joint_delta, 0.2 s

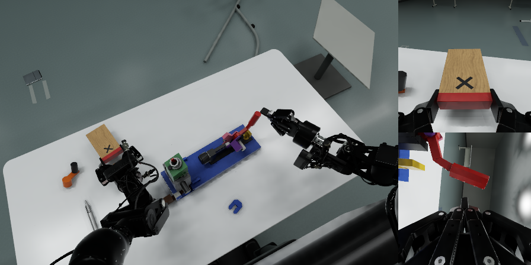R joints 1 -32 51 92 129 7 -20, 421 -207 140, 91 41 -9, 5 9 99, 0. L joints -60 14 25 -56 59 34 35, 553 273 43, 89 17 -43, 19 -98 0, 71. Camera 136 167 847, 40 -20 -89, -45 -89 0

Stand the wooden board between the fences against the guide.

L479519504459504502521459
